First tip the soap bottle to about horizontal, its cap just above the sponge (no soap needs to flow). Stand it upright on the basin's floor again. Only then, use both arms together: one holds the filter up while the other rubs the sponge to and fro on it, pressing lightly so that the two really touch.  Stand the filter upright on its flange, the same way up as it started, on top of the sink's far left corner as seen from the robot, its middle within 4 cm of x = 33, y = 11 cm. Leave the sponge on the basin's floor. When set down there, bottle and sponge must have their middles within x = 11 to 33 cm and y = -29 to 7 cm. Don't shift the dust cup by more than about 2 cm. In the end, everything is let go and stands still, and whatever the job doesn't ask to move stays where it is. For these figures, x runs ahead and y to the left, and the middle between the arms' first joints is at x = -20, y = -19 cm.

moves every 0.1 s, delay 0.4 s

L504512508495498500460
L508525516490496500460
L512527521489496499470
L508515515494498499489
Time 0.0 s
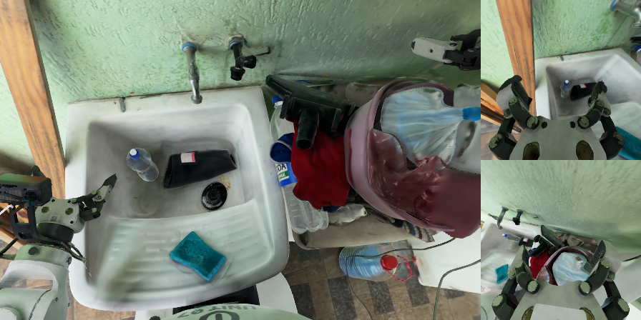C572 R580583323473559576594497535120e637588220 L440644289504528596600498496120e434619149

L508515515494498499500
L508525517490496500500
L512528521489496499500
L508515515494497499500
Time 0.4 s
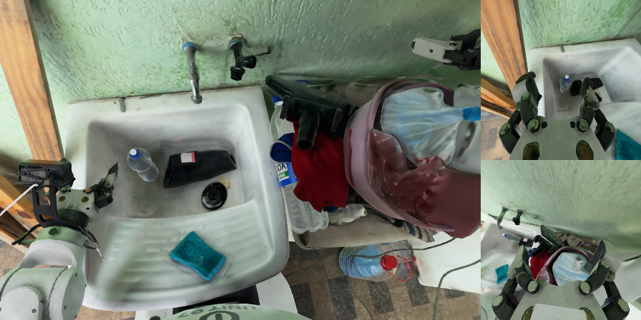C572 R580583323473559576594497535120e637588220 L442654294500540592600498501080e436625156

L507516514494497499500
L508525516490496500500
L512530520489496500500
L509517514494498499500
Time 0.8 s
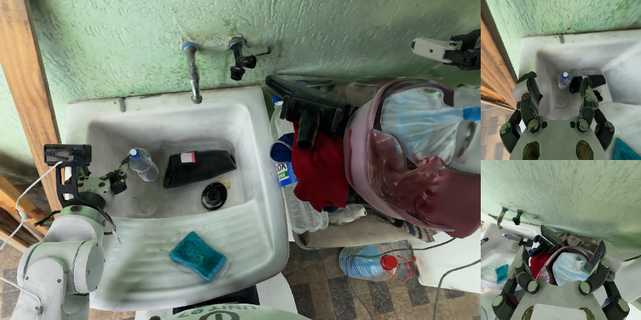C572 R580583323473559576594497535120e637588220 L445663300496552585600498506078e439632166

L507520508494498499500
L505530506491496500500
L507534506490496500500
L506521505494498499500
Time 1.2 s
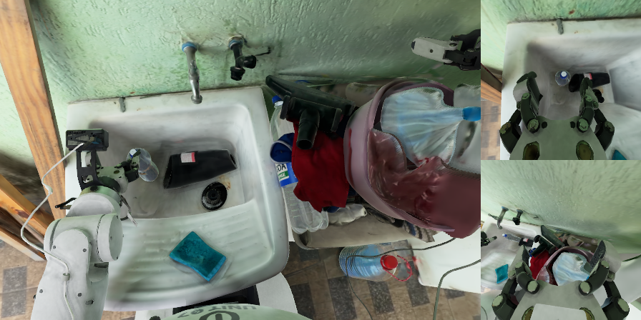C572 R580583323473559576594497535120e637588220 L448672305492562578599499511078e443636176

L503517500496499499500
L501517496496499500500
L501518494496498500500
L501514496
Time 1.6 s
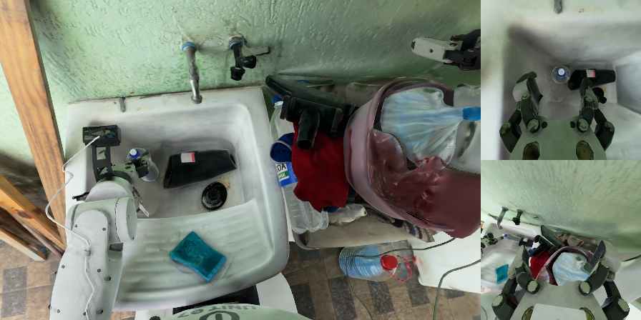C572 R580583323473559576594497535120e637588220 L450684308489571570599500516078e446638183

L502511497498499499500
L501509496
L500507497498499500500
L500507498
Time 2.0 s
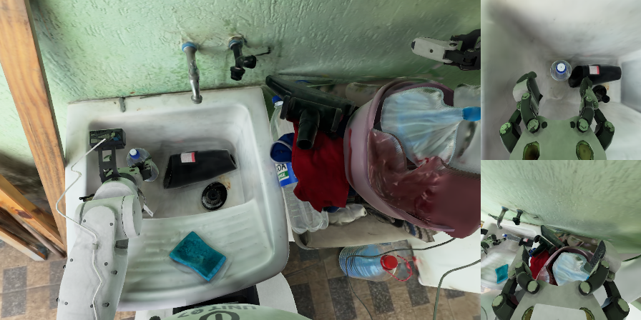C572 R580583323473559576594497535120e637588220 L450691306487574566598501518078e448638185

L501507498
L501507498499500500500
L501505498
L501502499
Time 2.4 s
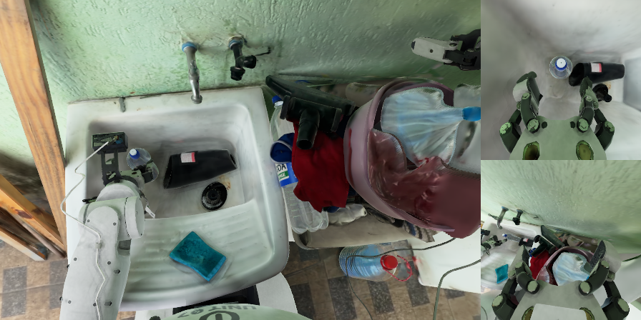C572 R580583323473559576594497535120e637588220 L451694305487576564598501519078e448638185

hold
hold
hold
L500514507
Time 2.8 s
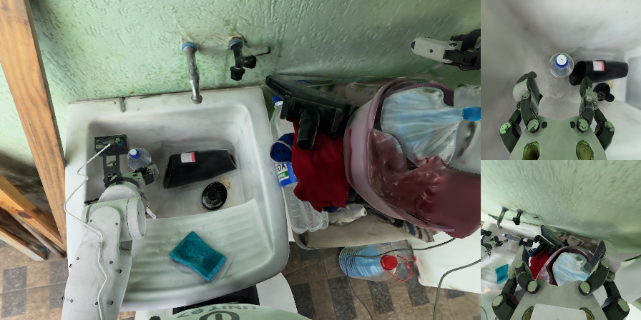C572 R580583323473559576594497535120e637588220 L451697304487577563598502519078e448638185

L500526513
L499529513
L499520510
L498515510
L498513510
L497512510
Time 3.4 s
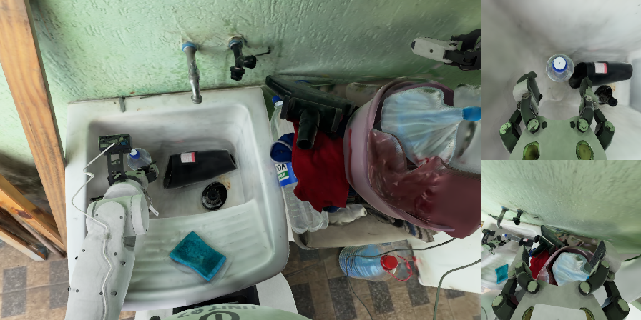C572 R580583323473559576594497535120e637588220 L451702306487577563598501519078e449639188

L498510508
L498507507
L499506505
L499506505
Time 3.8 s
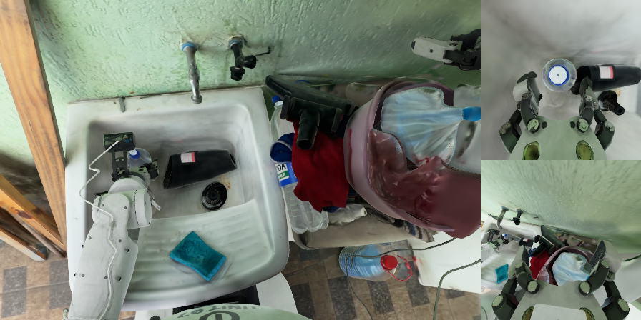C572 R580583323473559576594497535120e637588220 L451709310487577563598502519078e449639193

L499506505
L499505505
L499504504
L499502502
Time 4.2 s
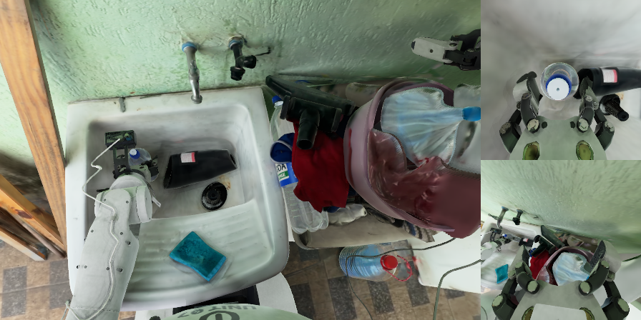C572 R580583323473559576594497535120e637588220 L450713313487577563598502519078e449639197

hold
hold
hold
L500499501500500500460
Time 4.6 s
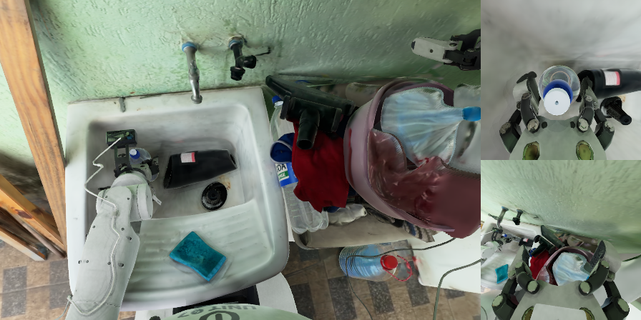C572 R580583323473559576594497535120e637588220 L450715315487577563598502519078e449639199

L500499501500500500460
L500500500500500500460
L500500500500500500460
L500500500500500500460
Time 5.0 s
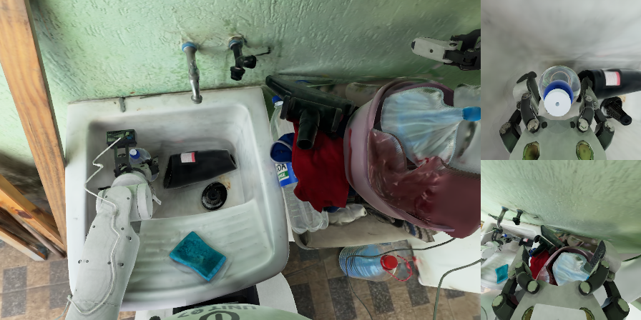C572 R580583323473559576594497535120e637588220 L450715315487577563598502519072e449639199

L500500500500500500460
hold
hold
L500477498498500498490
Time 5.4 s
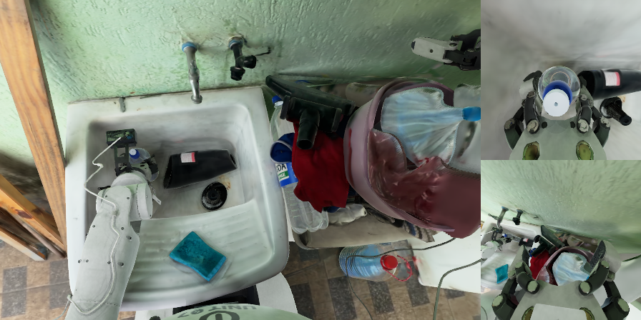C572 R580583323473559576594497535120e637588220 L450715315487577563598502519058e449639199

L499454495497500496490
L496448492494501492490
L496458484490501488490
L494463484488501488490
L496464485488501488490
L499465489488500488490
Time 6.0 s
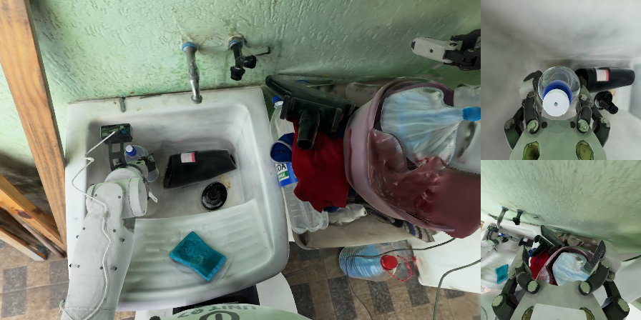C572 R580583323473559576594497535120e637588220 L451704313491581558598497518058e448639197

L501466490488499489490
L504467492487499489490
L506468494487499489490e395473530
L499472491486502494490
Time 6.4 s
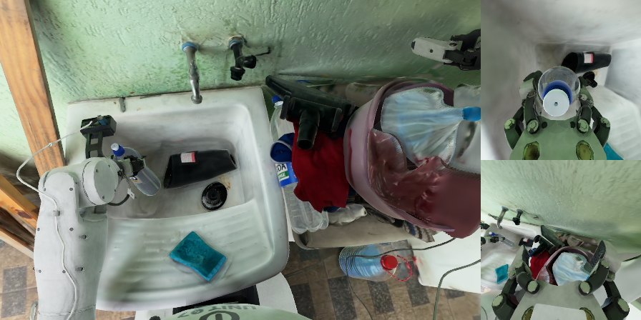C572 R580583323473559576594497535120e637588220 L451692305507590544597484518058e446639198

L502474491485502493490
L506473493485500491490e452460533
L504473494485499492490
L505473494486499492490
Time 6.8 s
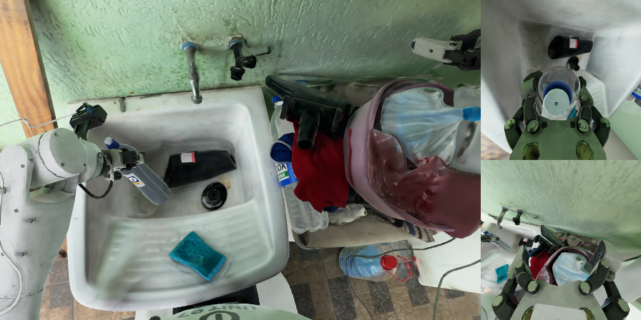C572 R580583323473559576594497535120e637588220 L455679300525593526592468525058e424635207

L508473492486499491490
L509474490485498491490
L511475487485498490490
L513477482486497490490
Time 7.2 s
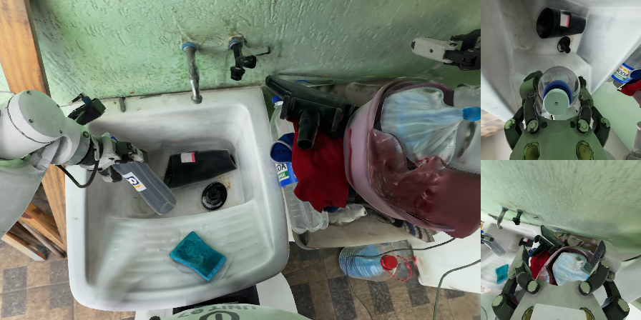C572 R580583323473559576594497535120e637588220 L460667295541591502586461533058e403618221

L515478478486495490490
L517482474487494491490
L517487472489494492490
L514490474491495494490
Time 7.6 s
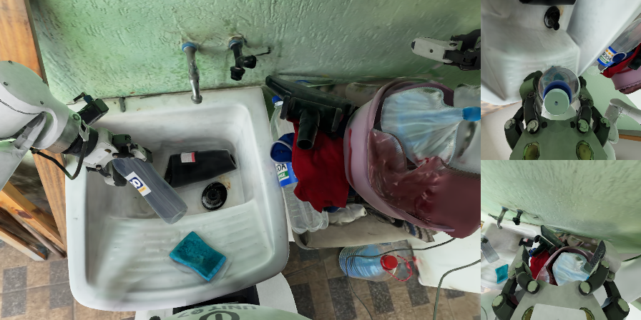C572 R580583323473559576594497535120e637588220 L465657291553583486579456543058e397609227

L512494472491495497490e475464493
L513496468492494497490
L516496466492494496490
L510498476495497497490
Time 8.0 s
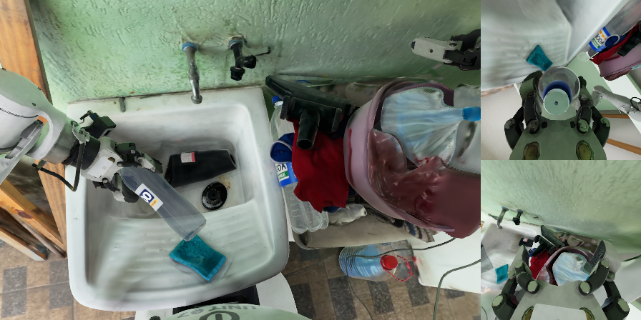C572 R580583323473559576594497535120e637588220 L474648280568569476567454558058e392605225

L511499477494497498490
L516497473492494497490e494496486
L519498466491494496490
L511500476494496497490
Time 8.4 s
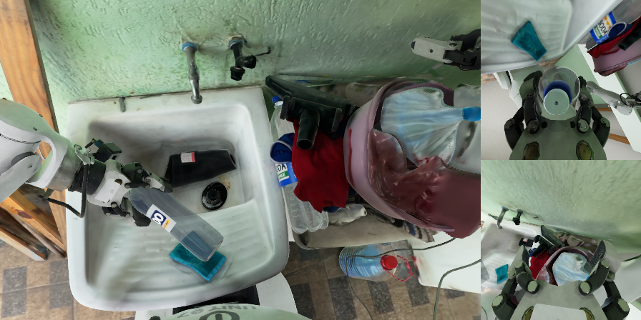C572 R580583323473559576594497535120e637588220 L480645269574562475559457568058e385596220

L514504479493496499490
L520507478490495501490e500501500
L524507472488496500490e501500503
L522514478488497503490
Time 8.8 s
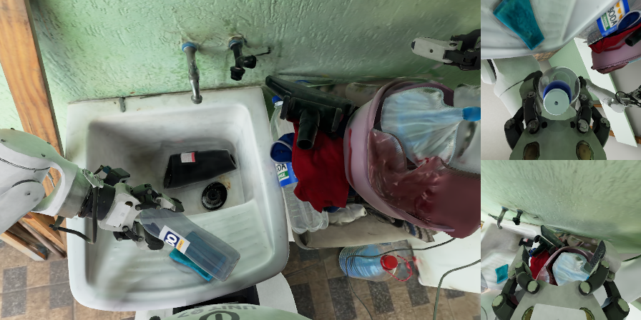C572 R580583323473559576594497535120e637588220 L487643259579556475552461576058e383595216

L524520482486497505490
L520517486489498504490
L519520489489499505490e512507521
L520526492487499507490e516507529
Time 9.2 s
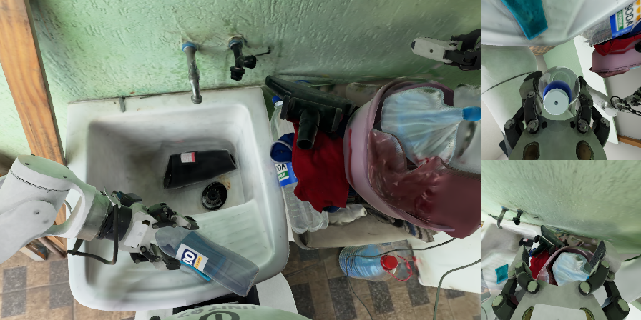C572 R580583323473559576594497535120e637588220 L494646251580553474546473585058e384597215

L516522494490501506490
L516521495490500506490
L517522496489500507490
L516521495490500506490e517500527
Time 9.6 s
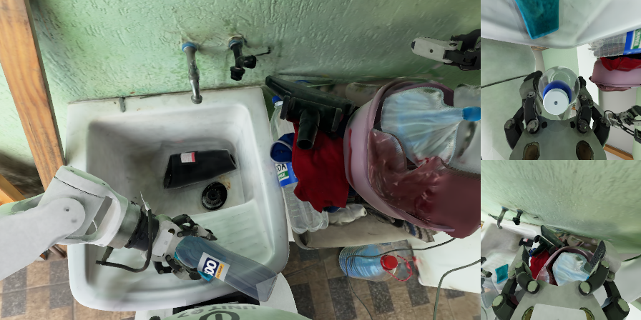C572 R580583323473559576594497535120e637588220 L503654246578554467544492590058e389602221

L509512498495500503490e508492522
L505511498496500503490
L507510498495500503490
L508511497495500503490
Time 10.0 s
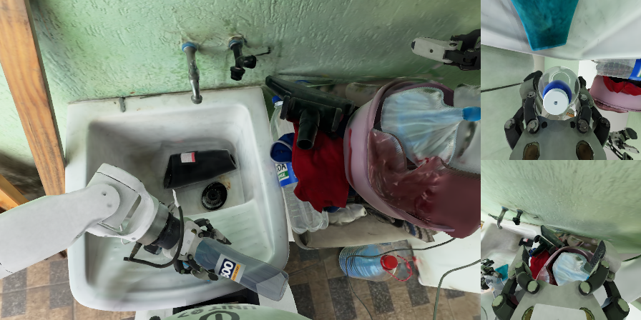C572 R580583323473559576594497535120e637588220 L509662244573555460544508590058e395606229

L506509498496500503490e509494516
L505507498496500502490e507491517
L503506499497501502490
L504507499497500502490
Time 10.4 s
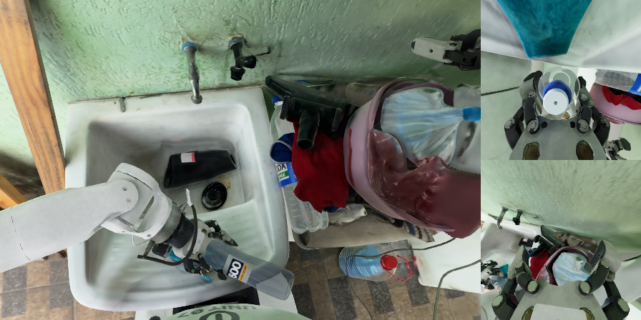C572 R580583323473559576594497535120e637588220 L513667243571555455542518589058e400605236

L504506498497500502490
L504506498497500502490e507494511
L502503499e504493509
L499502500
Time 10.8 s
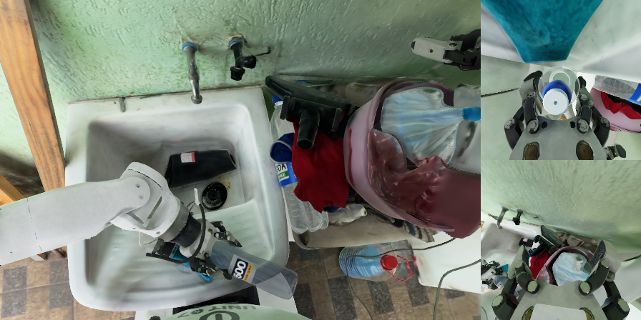C572 R580583323473559576594497535120e637588220 L515670242569555453542523588058e403604240

hold
hold
L491487509508503499490
L482474520515506498490
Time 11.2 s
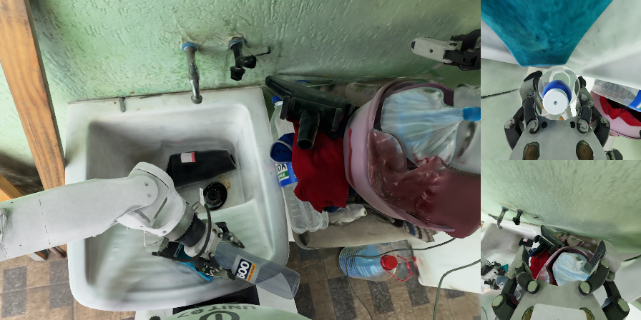C572 R580583323473559576594497535120e637588220 L517672242568555451541527587058e405603244

L479464528518507497490
L479464528518507497490
L479465526519507497490e482465500
L478466526519507497490e483463500
L476473525518508499490
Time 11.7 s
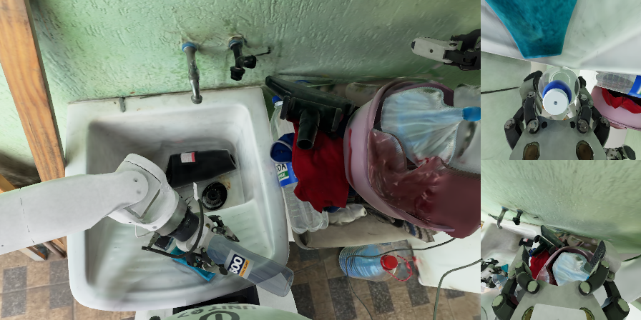C572 R580583323473559576594497535120e637588220 L512666247566560455546515587058e401598243

L476479525516507500490
L485486517511504500490
L482493518512503502490e493477498
L476497520514505504490e492474497
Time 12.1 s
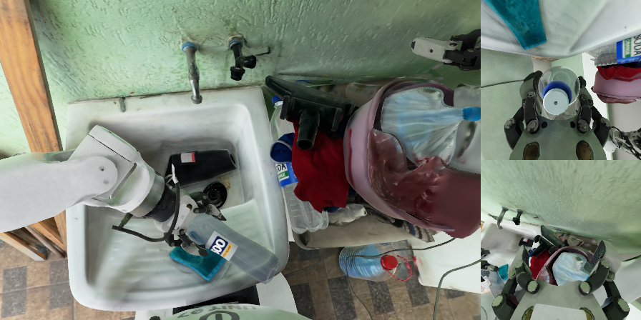C572 R580583323473559576594497535120e637588220 L503653257564568465556490582058e395586243

L479498517511504504490
L481504515510503504490
L476511517512504506490
L478510515510503505490e497483498
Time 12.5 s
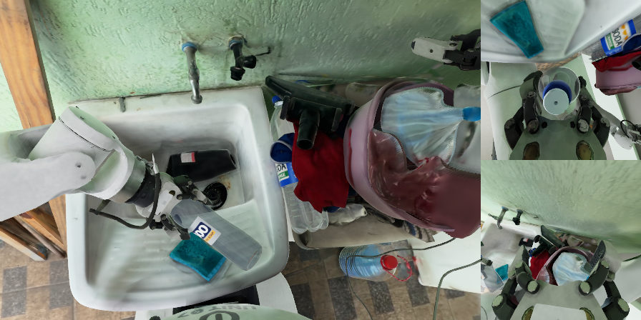C572 R580583323473559576594497535120e637588220 L496649266561575474562476574058e391579241

L479512515509502505490e498482499
L473516517511503507490
L476515515510502506490
L477516515510502506490
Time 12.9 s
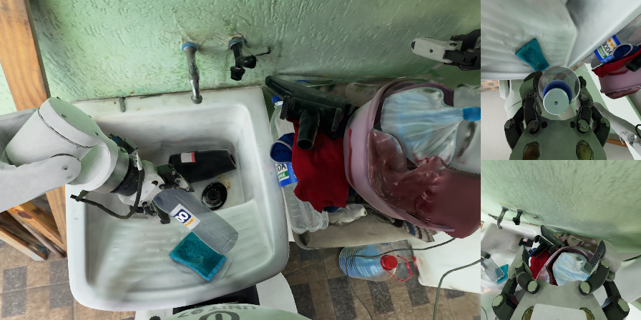C572 R580583323473559576594497535120e637588220 L487651273554582484568468566058e389575239

L476519517512503508490e498494498
L479517514510502507490e499493499
L479519513510502507490
L478523514512502507490
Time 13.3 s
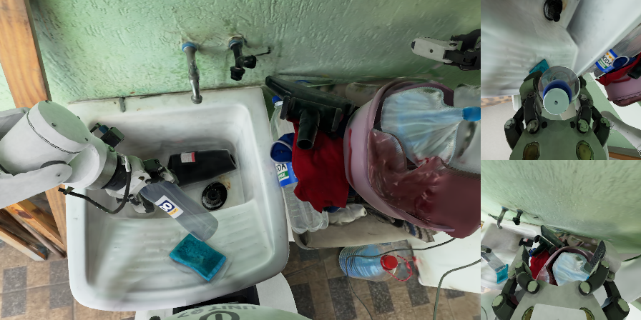C572 R580583323473559576594497535120e637588220 L478657280547588495573465558058e388570238

L481521511509501506490
L483523509509501507490
L482527512512502508490
L486525507509502506490
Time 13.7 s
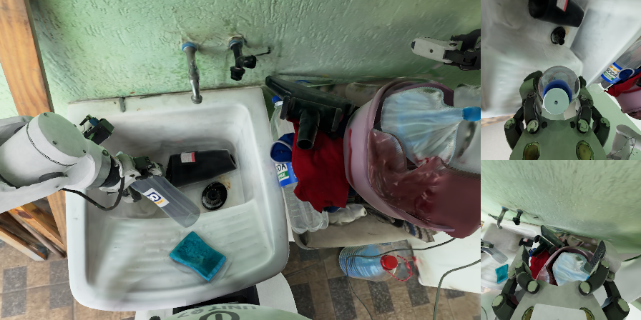C572 R580583323473559576594497535120e637588220 L469665287538592509579463549058e388569238

L486526507509502507490
L485529510511502508490
L488526506508501507490
L488527507508502508490
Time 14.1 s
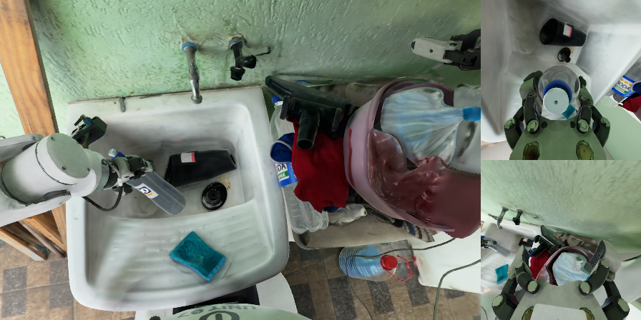C572 R580583323473559576594497535120e637588220 L462674292529593523584464541058e388572237

L488529513511503510490
L490525508508502508490
L493524510507502510490e511521507
L492527517509503513490e517526510
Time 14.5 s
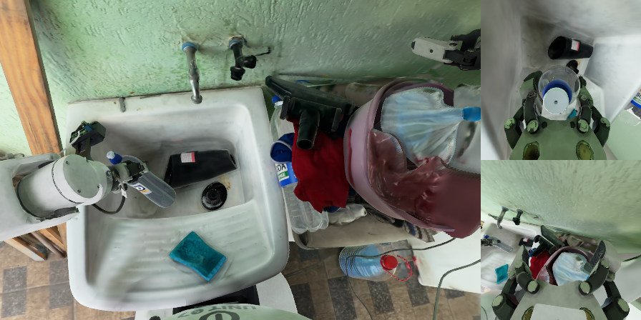C572 R580583323473559576594497535120e637588220 L457683296521592534588467536058e389576239

L496521511506502509490
L495521511506502510490
L494524518508503513490
L497519511505502510490
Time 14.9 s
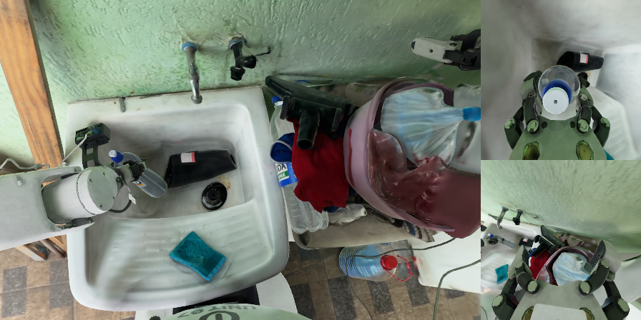C572 R580583323473559576594497535120e637588220 L452693303508588548594477527058e394583243

L497517509504501508490
L496517511505502509490
L496517510504502509490
L497514507503501507490
